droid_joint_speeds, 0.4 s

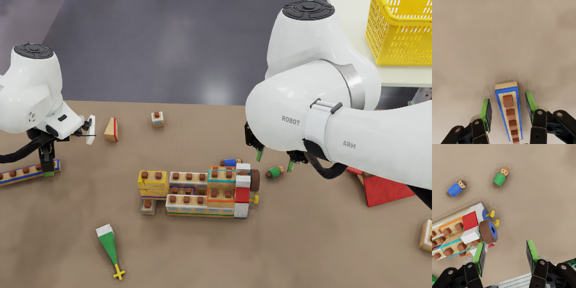R joints 2 -4 28 -122 2 118 52, 453 -136 176, 0 0 -100, -37 -93 0, 62. L joints -6 12 3 -124 16 129 56, 529 428 23, -10 25 -96, -93 -36 1, 52. Camera 12 -32 778, 62 3 -78, 4 -100 0

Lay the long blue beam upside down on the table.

[0.00, 0.00, 0.00, 0.00, 0.00, 0.00, 0.00, 0.28, 0.00, 0.02, 0.00, -0.01, 0.01, 0.03, 0.00, 0.41]
